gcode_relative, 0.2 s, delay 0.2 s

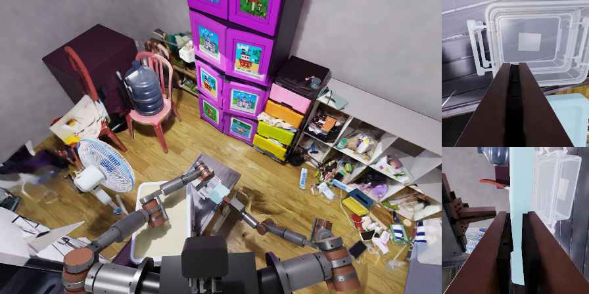R 454 -83 118, 73 67 -16, -12 -10 -99, 6. L 540 38 145, 5 -6 -100, 67 -74 7, 0. Camera -94 -34 1548, 54 -2 -84, -5 -100 0

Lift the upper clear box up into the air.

T1 G91 G1 X0.0 Y0.0 Z0.0 A0.0 B0.0 C0.0 S0.0
T2 G91 G1 X-2.0 Y6.4 Z-10.8 A0.2 B0.0 C0.5 S24.0
